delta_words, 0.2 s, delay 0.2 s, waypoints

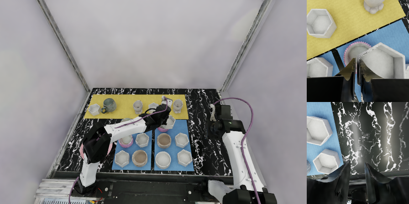R 287 702 349, 6 89 45, 99 -1 -12, 24. L 48 751 512, 31 57 76, 91 5 -41, 4. Camera 885, -2 76 65, 100 2 0

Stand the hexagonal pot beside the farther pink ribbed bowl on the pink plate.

R left 100 down 10 away 60 tipnear 2 ccw 16 open 1 L left 140 up 30 near 30 tipaway 4 tipright 4 close 4
